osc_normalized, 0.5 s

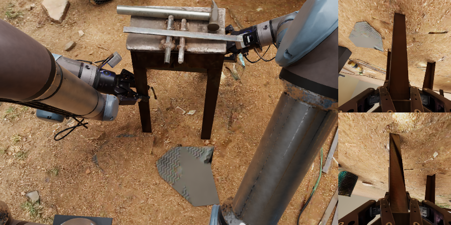R 663 -106 -216, 3 86 -50, -98 -7 -17, 41. L 471 115 -206, -1 -89 -46, 97 10 -21, 42. Camera 80 3 529, 40 4 -92, 5 -100 -2

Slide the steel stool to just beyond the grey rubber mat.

[0.000, 0.012, 0.007, -0.002, -0.003, 0.034, 0.99, -0.004, -0.010, 0.004, 0.008, -0.003, 0.030, 0.99]
